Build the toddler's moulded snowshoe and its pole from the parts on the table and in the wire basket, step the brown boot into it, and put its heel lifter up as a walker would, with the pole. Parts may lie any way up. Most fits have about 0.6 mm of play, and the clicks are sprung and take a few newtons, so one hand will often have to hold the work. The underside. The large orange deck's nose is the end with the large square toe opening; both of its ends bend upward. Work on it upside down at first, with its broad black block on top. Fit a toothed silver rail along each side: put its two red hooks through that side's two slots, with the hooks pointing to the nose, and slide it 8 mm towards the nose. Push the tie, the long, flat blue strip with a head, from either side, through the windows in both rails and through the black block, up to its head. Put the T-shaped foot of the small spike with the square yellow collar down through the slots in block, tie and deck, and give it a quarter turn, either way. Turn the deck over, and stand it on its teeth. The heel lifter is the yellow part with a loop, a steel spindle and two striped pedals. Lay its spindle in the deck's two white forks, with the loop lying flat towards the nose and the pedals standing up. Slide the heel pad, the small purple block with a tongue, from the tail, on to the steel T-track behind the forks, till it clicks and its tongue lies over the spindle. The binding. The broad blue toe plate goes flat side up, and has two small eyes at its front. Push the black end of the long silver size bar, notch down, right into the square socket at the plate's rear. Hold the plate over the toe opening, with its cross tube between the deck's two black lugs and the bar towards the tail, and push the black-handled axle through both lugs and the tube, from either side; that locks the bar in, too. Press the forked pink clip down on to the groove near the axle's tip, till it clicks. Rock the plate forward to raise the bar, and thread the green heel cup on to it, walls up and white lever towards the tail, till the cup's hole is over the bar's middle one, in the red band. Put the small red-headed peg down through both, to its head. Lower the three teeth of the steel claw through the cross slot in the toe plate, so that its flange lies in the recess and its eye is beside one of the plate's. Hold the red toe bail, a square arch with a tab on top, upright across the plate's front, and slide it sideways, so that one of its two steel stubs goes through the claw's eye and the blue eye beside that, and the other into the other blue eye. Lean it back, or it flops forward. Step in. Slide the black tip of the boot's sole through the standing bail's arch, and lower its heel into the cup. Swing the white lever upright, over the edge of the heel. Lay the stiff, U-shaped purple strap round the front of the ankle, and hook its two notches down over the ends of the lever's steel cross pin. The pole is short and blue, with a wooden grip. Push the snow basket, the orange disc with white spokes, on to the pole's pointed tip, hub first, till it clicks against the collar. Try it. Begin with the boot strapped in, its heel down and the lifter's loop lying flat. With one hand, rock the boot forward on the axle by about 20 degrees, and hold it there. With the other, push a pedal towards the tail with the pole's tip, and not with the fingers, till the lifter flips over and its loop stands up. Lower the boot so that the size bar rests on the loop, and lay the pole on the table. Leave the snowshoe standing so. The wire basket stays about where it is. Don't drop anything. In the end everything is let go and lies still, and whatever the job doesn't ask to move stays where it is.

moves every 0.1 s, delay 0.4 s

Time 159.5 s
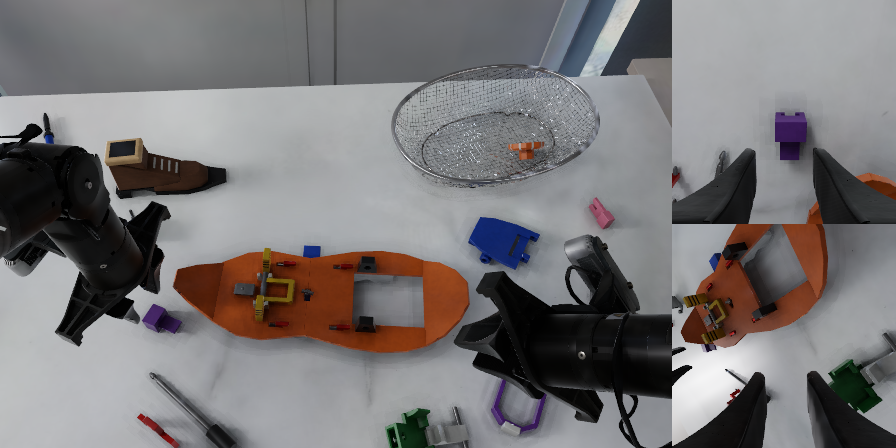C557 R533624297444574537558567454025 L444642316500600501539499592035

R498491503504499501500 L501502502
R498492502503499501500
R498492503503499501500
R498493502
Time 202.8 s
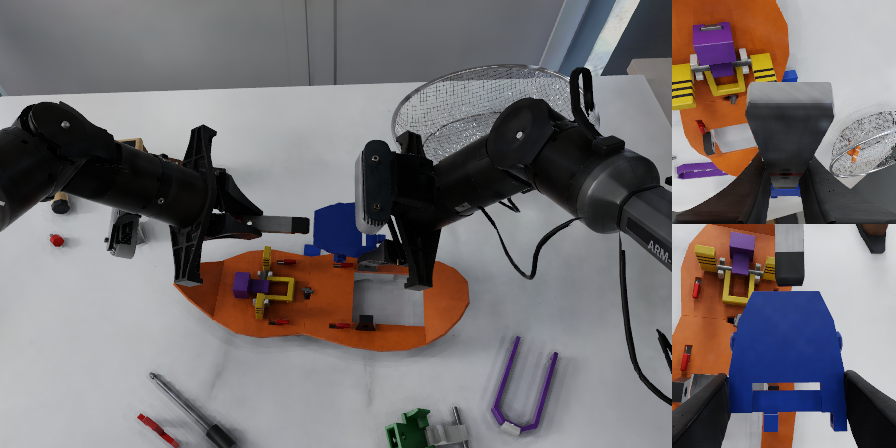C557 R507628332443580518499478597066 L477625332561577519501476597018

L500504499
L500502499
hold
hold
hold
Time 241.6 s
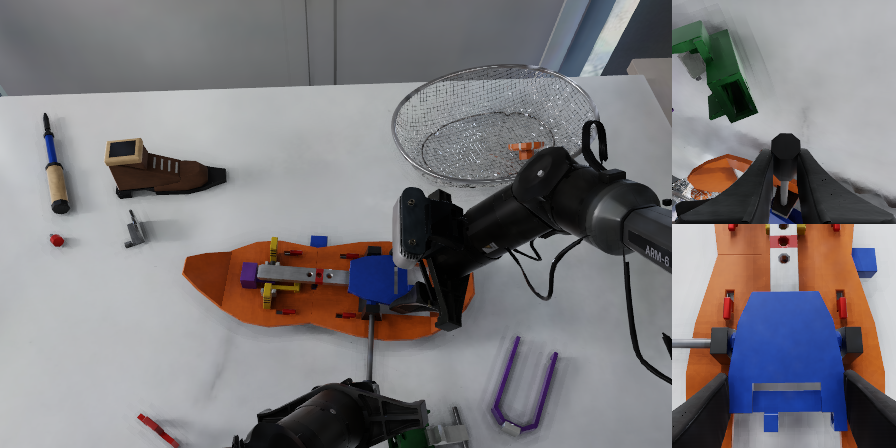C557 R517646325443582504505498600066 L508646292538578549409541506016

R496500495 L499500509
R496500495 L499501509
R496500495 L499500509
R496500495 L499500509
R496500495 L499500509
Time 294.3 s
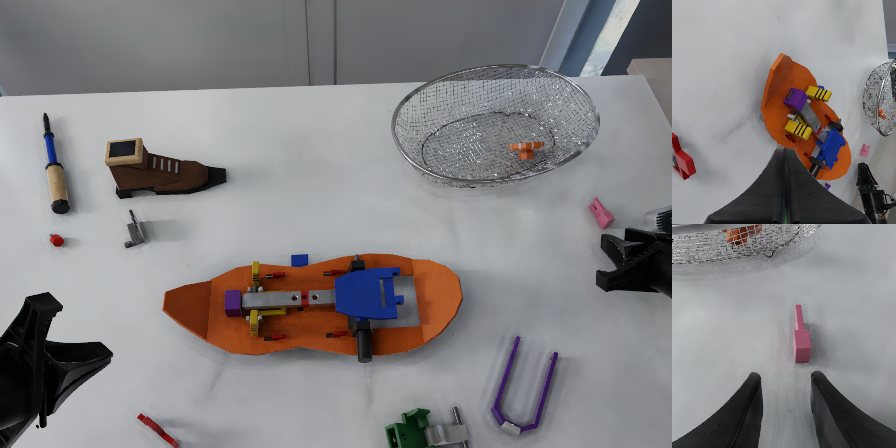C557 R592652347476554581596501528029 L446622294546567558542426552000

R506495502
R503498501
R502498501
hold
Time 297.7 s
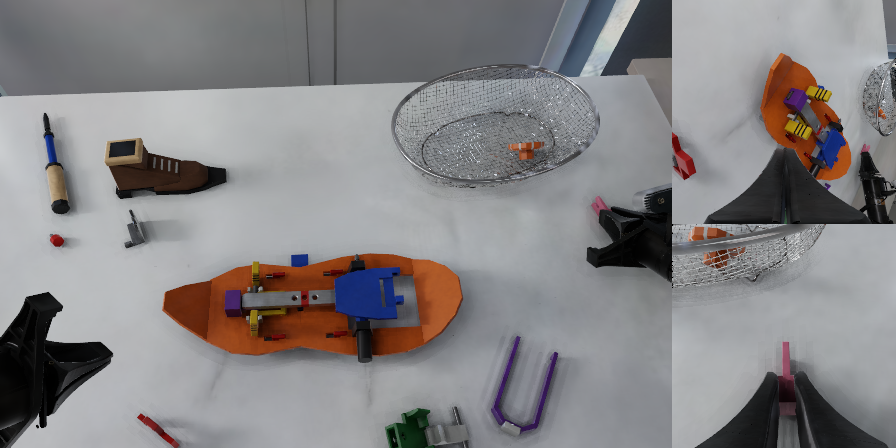C557 R593654357476549584596498529010 L446622294546567558542426552000

R499502499
R499502499
R499502499
R499502499
R499502499
R500487499
R501472499
R501449501
R500427504503501502490
R511414522507516506490
R521413538508530510490
R520426542507540518490
R514437538506545525490
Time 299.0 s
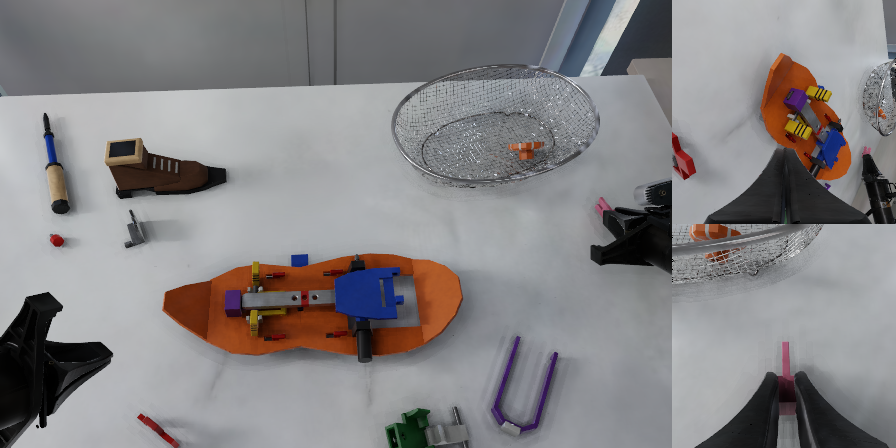C557 R593650355478555580596498528011 L446622294546567558542426552000

R499450526504543532490
R487457518503541536490
R469464510500537541490
R456468505499535543490
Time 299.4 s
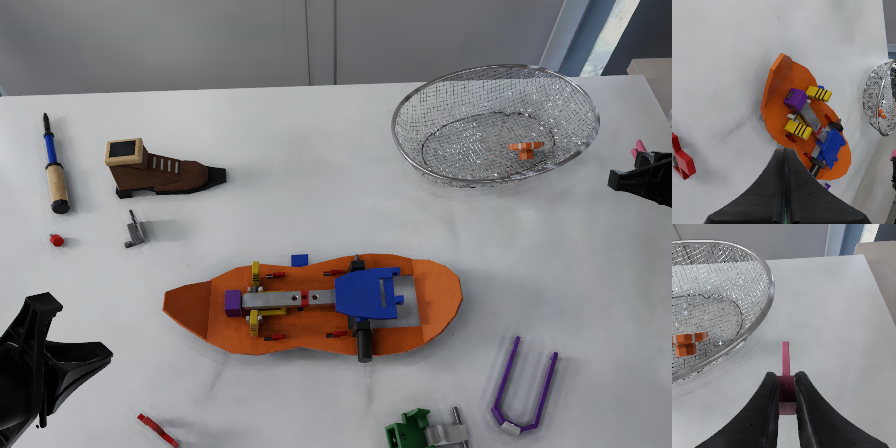C557 R599631365500555584600505496011 L446622294546567558542426552000

R437472497495530544490
R424475492493527546490
R415477486490521543490
R411478483489517541490
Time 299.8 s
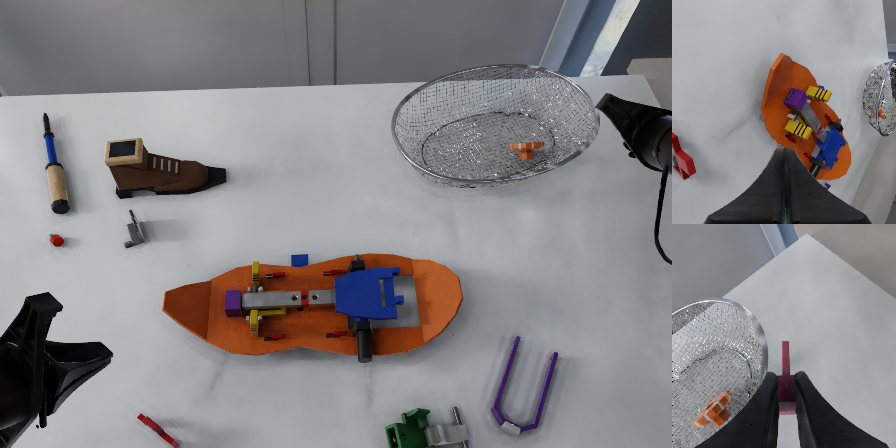C557 R594626369518565574580534450011 L446622294546567558542426552000

R411477479487512538490
R412475477487510536490
R413474474485507533490
R414475472484505531490
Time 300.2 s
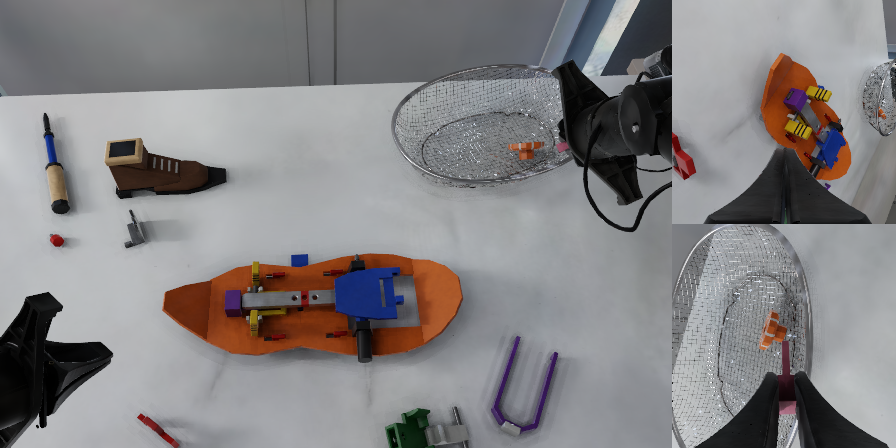C557 R568625362505583555541549423011 L446622294546567558542426552000

R415482469481503529490
R416490468478502527490
R430512475477503522490
R443529483478504517490
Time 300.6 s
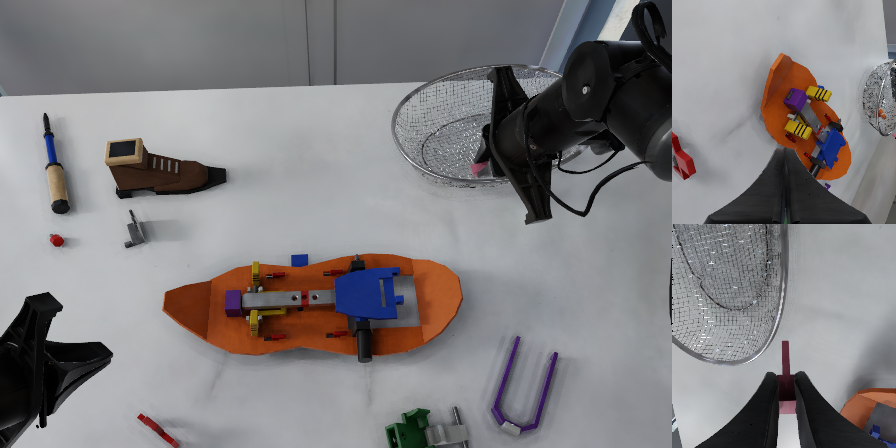C557 R540623350479592533518537409011 L446622294546567558542426552000

R463534493485505512490
R476531500491506508490
R488513507498506505490
R494500512503505504490
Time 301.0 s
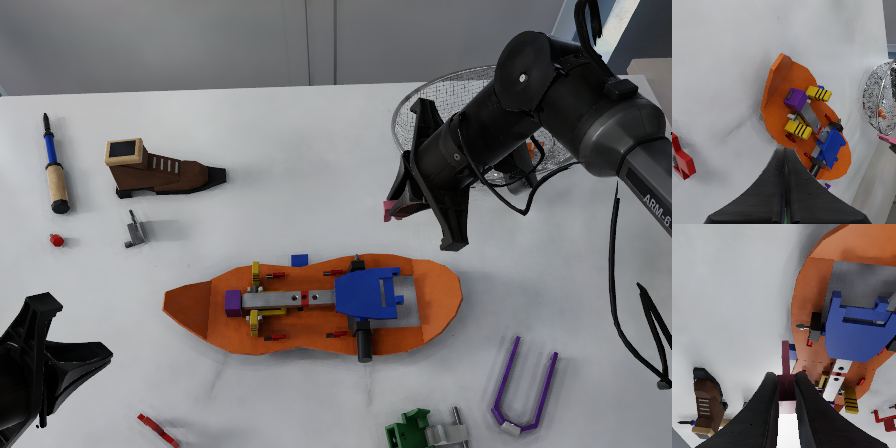C557 R514625336457590505512511401011 L446622294546567558542426552000

R497492515506505503490
R498491515506505502490
R499491515506505502490
R499491514505505502490
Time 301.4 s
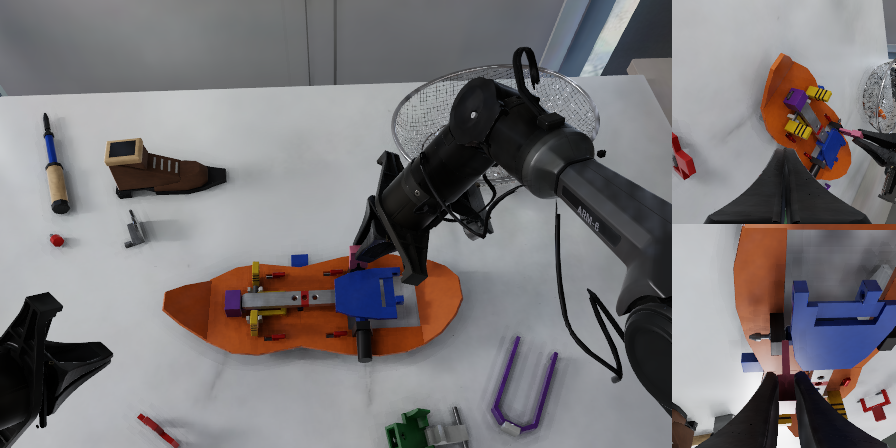C557 R507637330452587491510495401011 L446622294546567558542426552000

R499492512505504502490
R500492509503503502490
R500493506502502501490
R501494504
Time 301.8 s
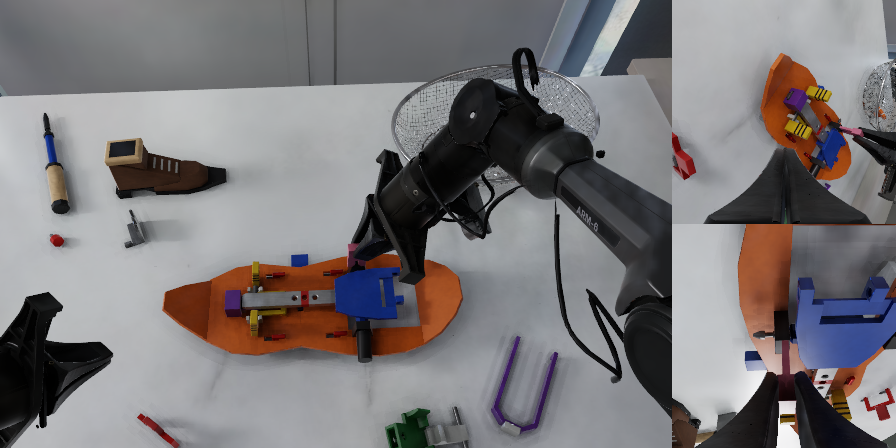C557 R507637331451587492509496400011 L446622294546567558542426552000

R501495502
R501497501
hold
hold
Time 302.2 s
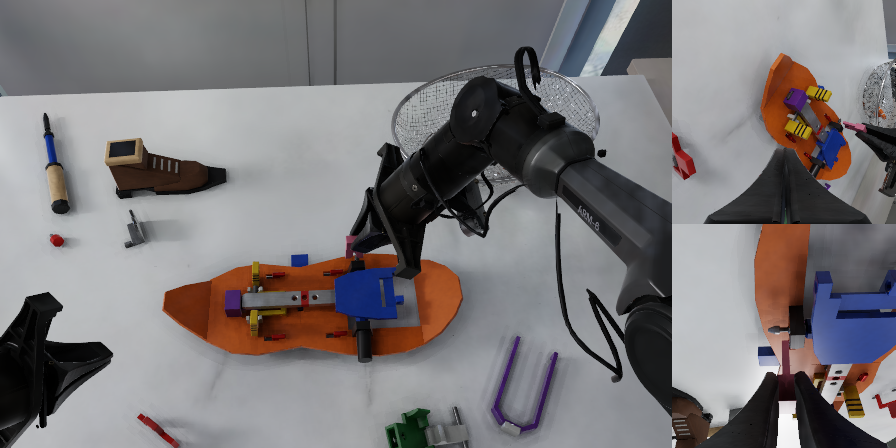C557 R506637334450587496506499400011 L446622294546567558542426552000

hold
hold
R502500499500500499490
R504499498501500497490
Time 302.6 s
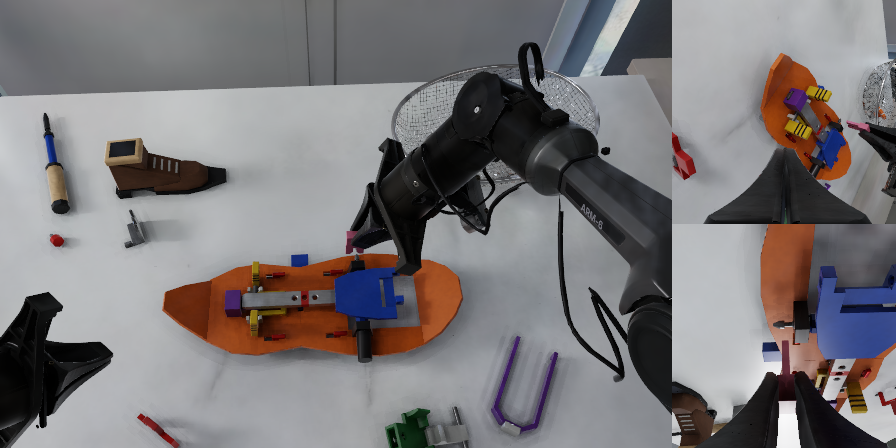C557 R506635334450586497506500400011 L446622294546567558542426552000

R504502499
R503507499
R502509498
R501508498
R501507497
R501507497
R501507497
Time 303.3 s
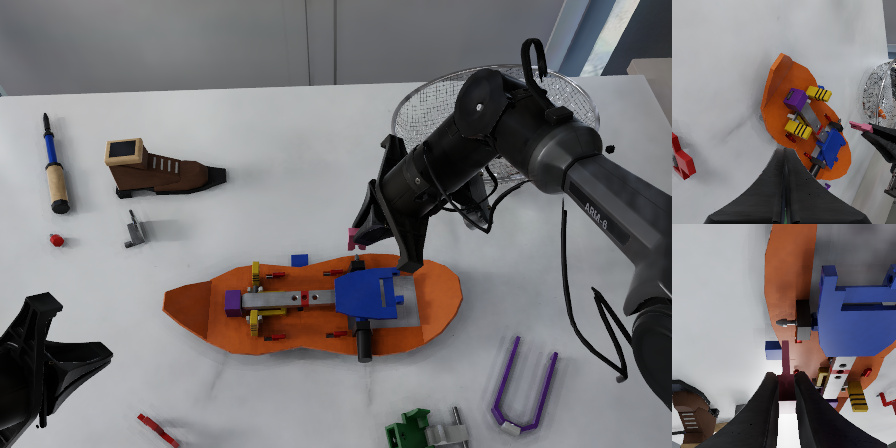C557 R507635335451587498505501400011 L446622294546567558542426552000

R501507497
R501506498
R500505498
R499503499
R499503499
R500502500
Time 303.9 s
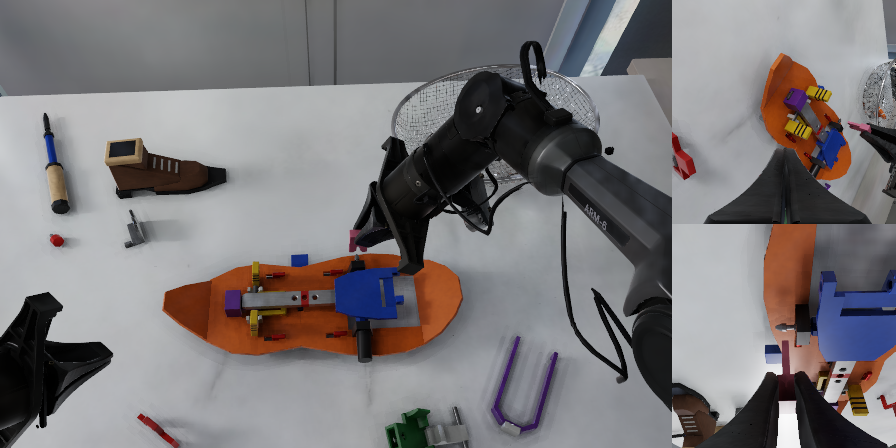C557 R507635334451587498505501400011 L446622294546567558542426552000

hold
hold
hold
hold
hold
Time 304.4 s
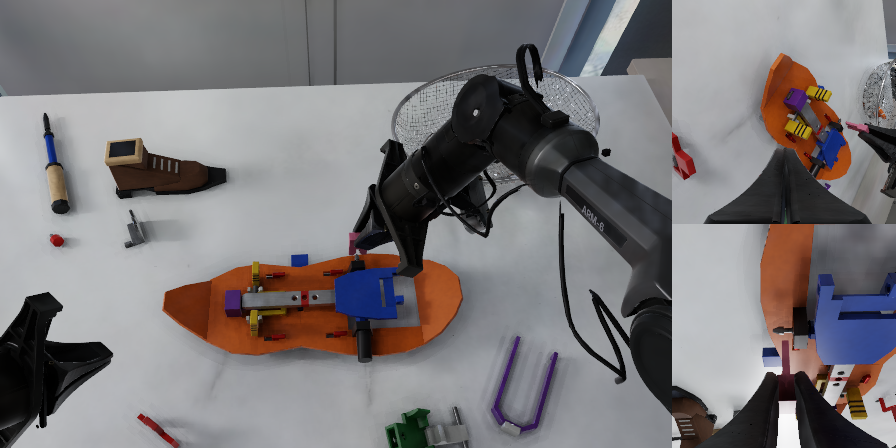C557 R507636334452588498506500400011 L446622294546567558542426552000

R501501501500501501490
R501502501
R501504501
R501505501
R500505500
R500505500
R500503500
